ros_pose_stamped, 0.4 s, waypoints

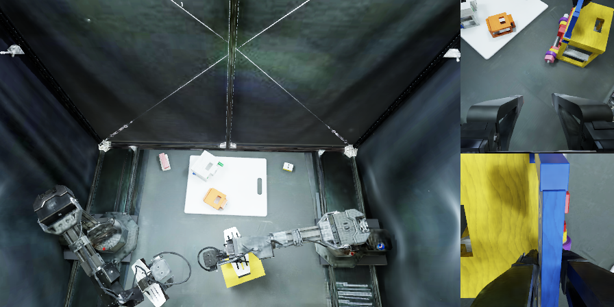R -68 -43 168, 1 -2 -100, 95 31 0, 10. L -136 196 199, 39 -47 -79, -77 -64 0, 38. Camera -177 10 1254, 42 -2 -91, 2 -100 3
right_pose: {position: {x: -0.0679, y: -0.0428, z: 0.1678}, orientation: {x: 0.586, y: 0.811, z: -0.005, w: 0.010}}
right_gripper: {position: 0.0100}
left_pose: {position: {x: -0.1357, y: 0.1958, z: 0.1985}, orientation: {x: 0.856, y: -0.403, z: 0.292, w: 0.138}}
left_gripper: {position: 0.0377}

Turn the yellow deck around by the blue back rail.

right_pose: {position: {x: -0.0732, y: -0.0447, z: 0.1773}, orientation: {x: 0.430, y: 0.903, z: 0.006, w: 0.000}}
right_gripper: {position: 0.0000}
left_pose: {position: {x: -0.1358, y: 0.1957, z: 0.1986}, orientation: {x: 0.856, y: -0.403, z: 0.293, w: 0.138}}
left_gripper: {position: 0.0382}
